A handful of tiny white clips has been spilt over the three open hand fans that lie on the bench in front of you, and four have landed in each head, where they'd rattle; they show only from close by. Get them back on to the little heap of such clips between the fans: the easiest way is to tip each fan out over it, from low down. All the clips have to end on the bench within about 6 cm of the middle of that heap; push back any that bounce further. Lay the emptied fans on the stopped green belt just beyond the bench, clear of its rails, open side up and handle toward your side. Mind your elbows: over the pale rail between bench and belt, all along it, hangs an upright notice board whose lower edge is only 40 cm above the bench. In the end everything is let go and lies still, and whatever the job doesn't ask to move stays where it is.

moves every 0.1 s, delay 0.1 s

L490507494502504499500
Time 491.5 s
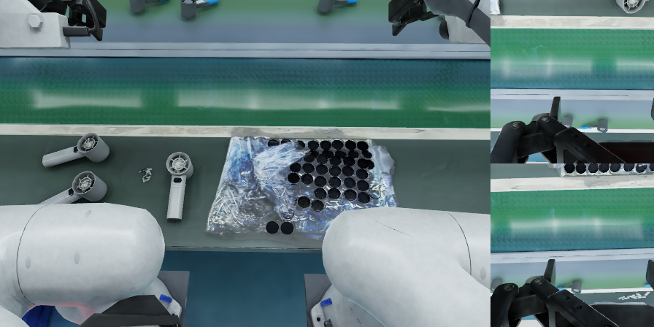C555 R570583369498589546400496503088e553538221 L431585371500589546400500501087e443539222

L479514487504509498500
L469520481507513497491
L465522477509515496491
L466522476511516496492
L477515482510513498500
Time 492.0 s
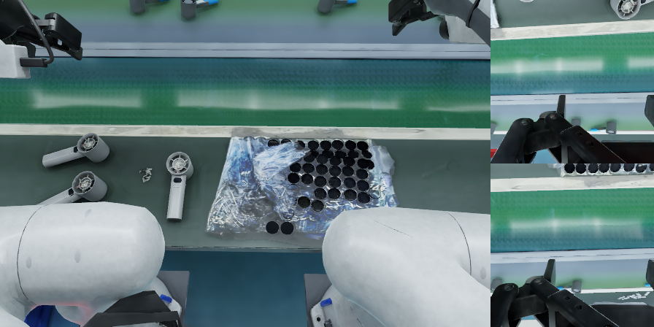C555 R570583369498589546400496503088e553538221 L421592366509588547401504512078e442544218

L478515482510513498494
L476517482509514499494
L471521480509515498494
L478517483507512498500
L479519482507513498500
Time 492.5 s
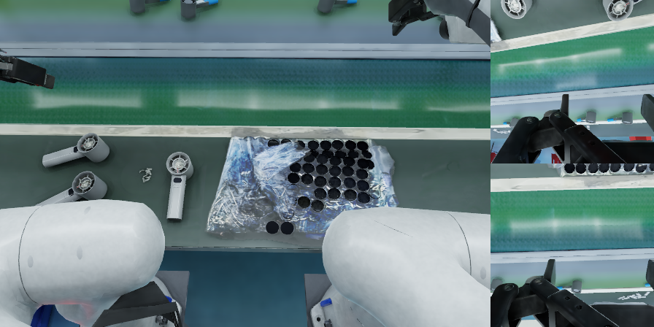C555 R570583369498589546400496503088e553538221 L412598360520582553404506527072e440552212

L478522481507515498500
L474527479507517497500
L480519484505513498500
L479521485505513498494e479515496
L478525485505515498494e473513498
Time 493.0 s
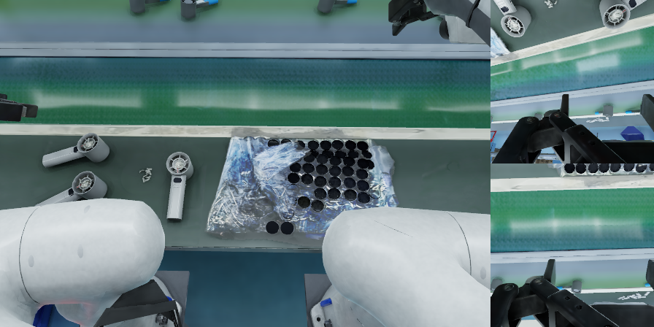C555 R570583369498589546400496503088e553538221 L403608353533575557410506543072e437558210

L475530484506517497495
L475535486507519496500
L475538487506519497500
L475541488505520497500
L476544489505520497500
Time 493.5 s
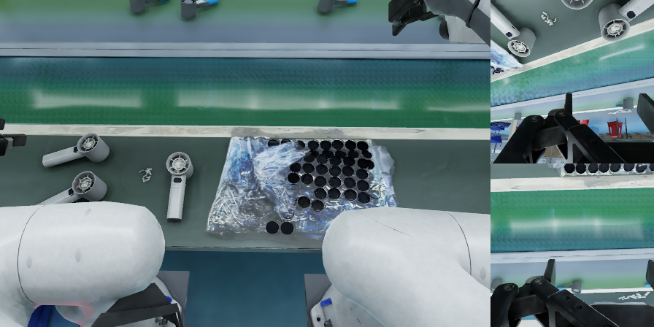C555 R570583369498589546400496503088e553538221 L395620348546568557420504559066e428563209

L477546490505520497500
L478548490505519497500
L483536492503515499500
L484536492503515499500
L484538491503516499500
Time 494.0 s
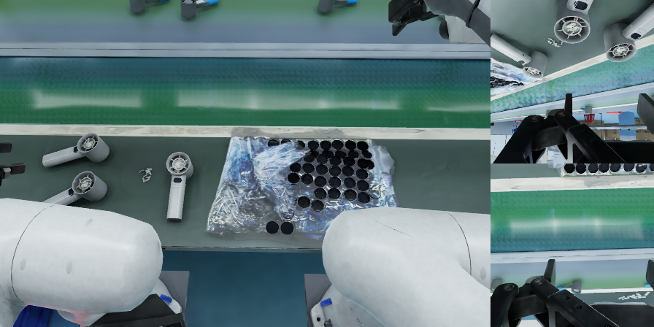C555 R570583369498589546400496503088e553538221 L389635345559561552433502574066e413568212

L483541491504517498500
L485535493504514498500
L486531495504513498500
L488527496504512498500
L489524496504511498500
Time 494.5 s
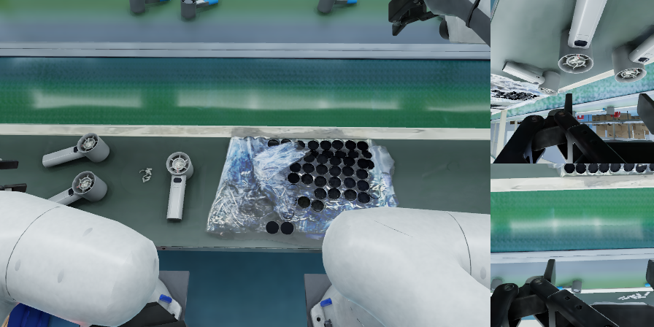C555 R570583369498589546400496503088e553538221 L385648343568558545445500584066e402572217

L490522497503510498500
L491518497503508498500
L493516498503507498500
L493514498502507498500
L494513498502506499500
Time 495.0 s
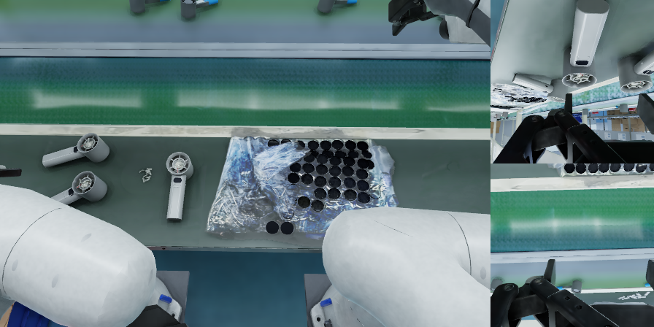C555 R570583369498589546400496503088e553538221 L383654342572556541452498587066e397576220

L494513498502506499500
L494513498502506499500
L495511498501505499500
L496508499501504499500
L497506499501504499500
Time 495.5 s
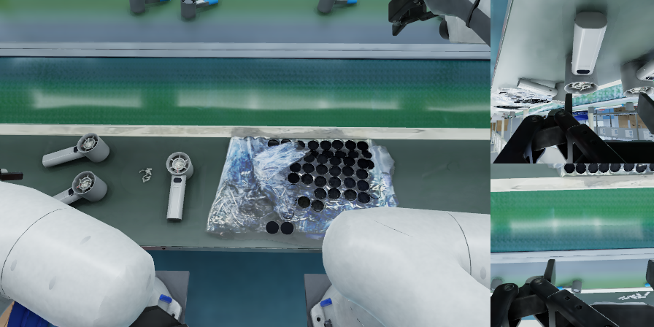C555 R570583369498589546400496503088e553538221 L381657341574554539455497589066e394578221

L497505499501504499500
L497505498500503500500
L497504499
L498504499
L499502500
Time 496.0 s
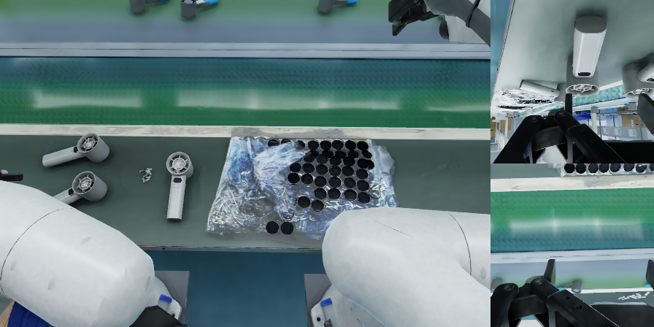C555 R570583369498589546400496503088e553538221 L381658341575554538457496590066e393580222

hold
hold
hold
hold
hold
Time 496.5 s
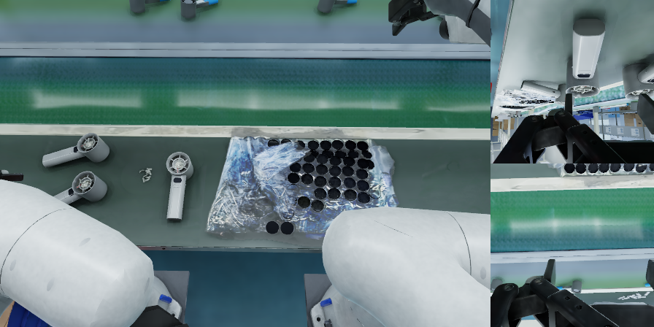C555 R570583369498589546400496503088e553538221 L381659341576553537458496591066e392581222

hold
L504507499
L507514499
L512524500
L516529502
L515525505
L513522508
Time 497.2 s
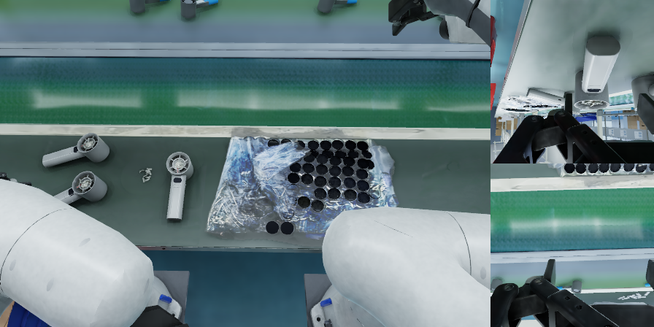C555 R570583369498589546400496503088e553538221 L383664339577554535459498591066e392582222

L510518509502498501500
L508515509502498501500
L506513508502498501500
L505511508501498502500
L504510508501498502500
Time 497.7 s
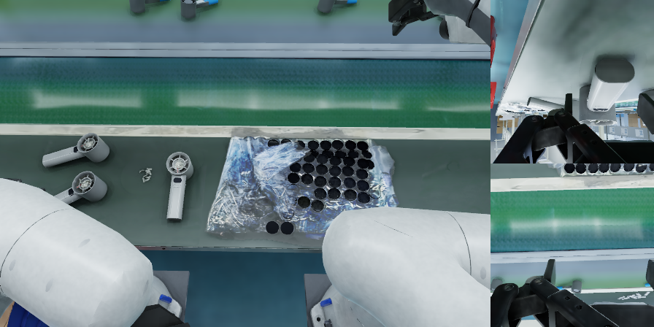C555 R570583369498589546400496503088e553538221 L387672339578552535460498592066e391586222

L504509509501498502500
L504509509501498502500
L504509509501497502500
L503507508501497502500e498495502
L502504507502497501500e499494502
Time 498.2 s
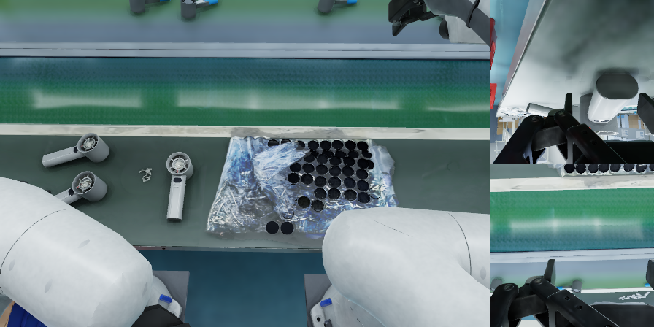C555 R570583369498589546400496503088e553538221 L388675340577553535460498592066e390587223

L501502506
L501500505
L501499506
L500498506
L501498504
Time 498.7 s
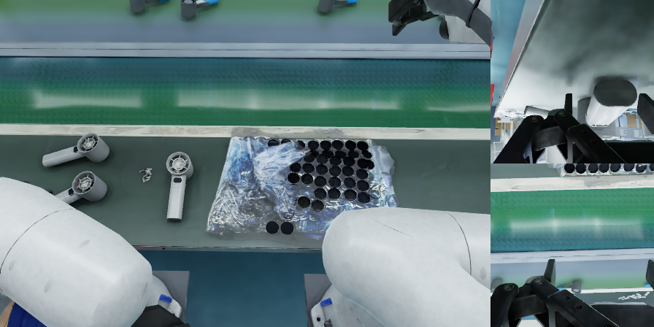C555 R570583369498589546400496503088e553538221 L388676341577553537459497591066e390588223

L502498501
L502499499
L501499498
L500499498
hold
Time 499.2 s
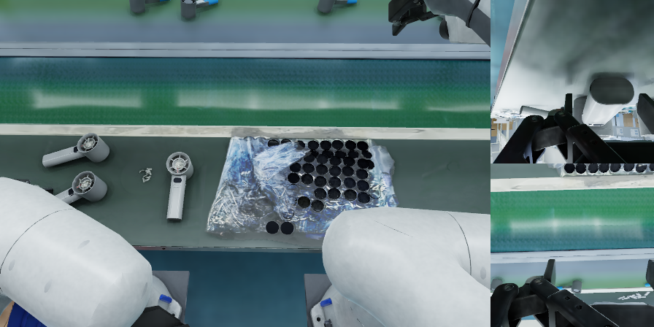C555 R570583369498589546400496503088e553538221 L388676342576553538457496590066e390587223

hold
hold
hold
hold
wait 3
L499500501500500500460
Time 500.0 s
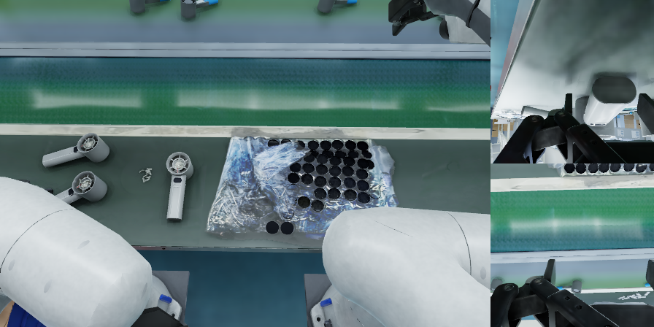C555 R570583369498589546400496503088e553538221 L388676341576553538458496591066e390585223

L499500501500500500460
L499500501500500500460
L499500501500500500460
L499500501500500500460
L499500501500500500466
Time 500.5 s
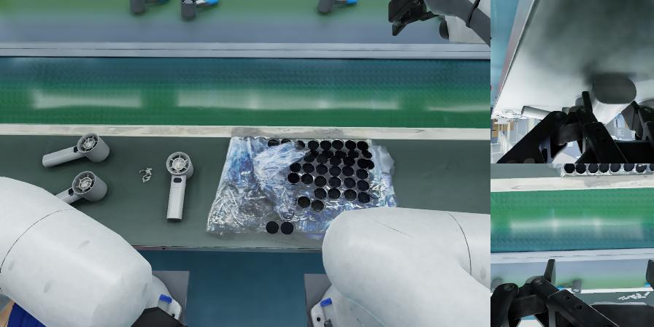C555 R570583369498589546400496503088e553538221 L388676341576553537458496591034e390585223

L499500501500500500466
L499500501500500500466
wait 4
L499488501497498502490
L500476501495496504490
L509466502489491506490
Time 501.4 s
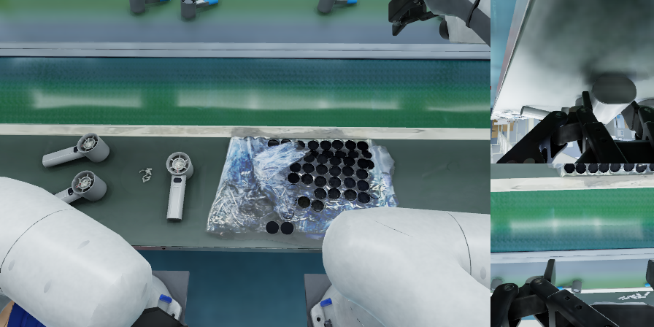C555 R570583369498589546400496503088e553538221 L388675342575554538457496590034e391584223

L521460501483487508490
L534463498478485508490
L542469496475484509490
L545476495473483509490
L546481495472483510490
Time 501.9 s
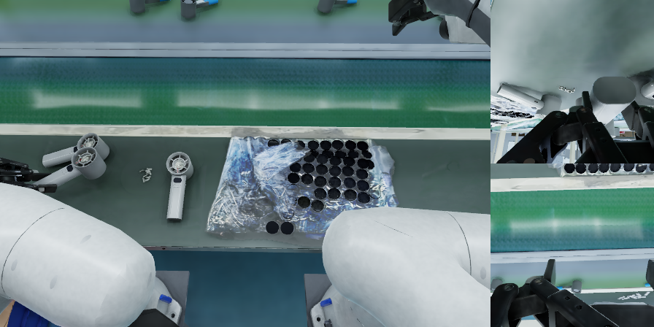C555 R570583369498589546400496503088e553538221 L393661348565566539444507582034e396571221

L545485494472483510490
L543488493472483509490
L540491492472482508490
L537493492472482506490
L535494492472481505490e518456525
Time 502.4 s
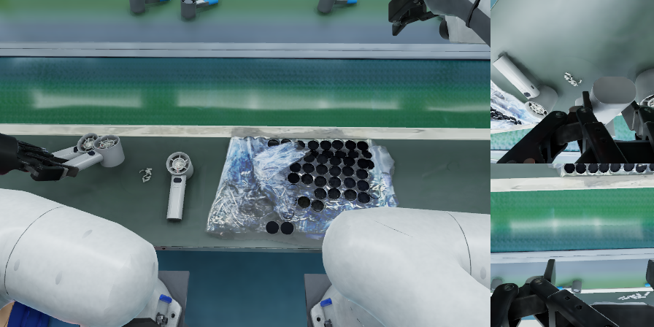C555 R570583369498589546400496503088e553538221 L407652351551582528428523565034e404551226

L532495492473481503490e513462526
L530496491473481502490
L528497491474481500490
L526498488473482499490
L525499487472482498490
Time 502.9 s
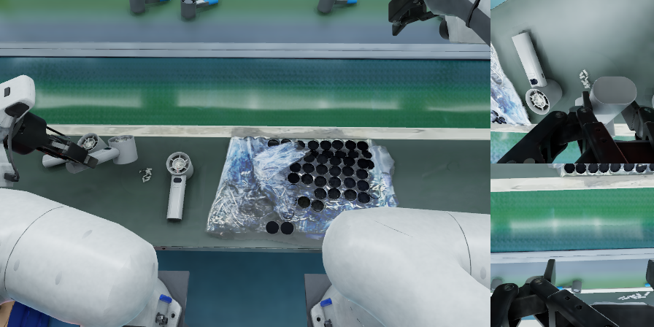C555 R570583369498589546400496503088e553538221 L418647351543589512415536538034e407539235

L522500485472482497490
L518499486472483497490
L514499486472483496490
L512499487472483495490
L510499488472483494490
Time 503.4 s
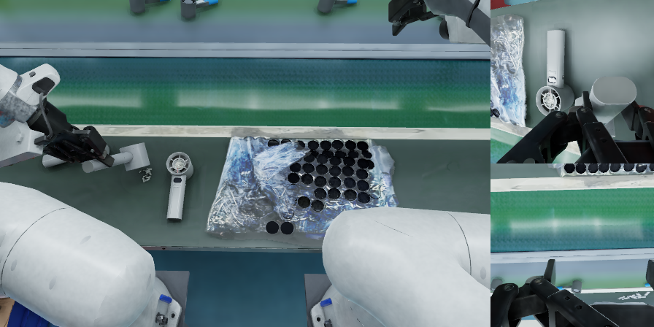C555 R570583369498589546400496503088e553538221 L426646349547588497412547511034e406531245

L508498489472483494490
L506499490473482492490
L504498491473482491490e496487542
L502498493474482490490
L500496495474483489490
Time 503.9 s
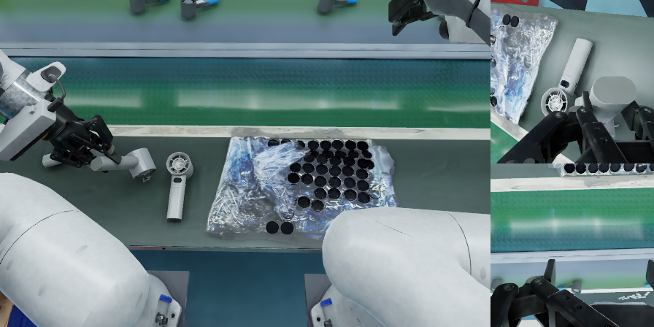C555 R570583369498589546400496503088e553538221 L431646348558579482419553475034e405525261

L498495498475483487490
L496494500476483487490
L493494502477483486490
L492493503478483485490
L492492504479483483490
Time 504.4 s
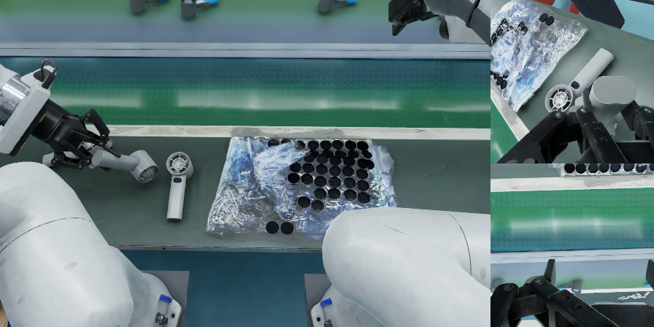C555 R570583369498589546400496503088e553538221 L432645350572565478434555448034e402524274

L493492504480482481490
L494492505482482479490
L495492506483482477490
L496493506484482475490
L496494506485481474490
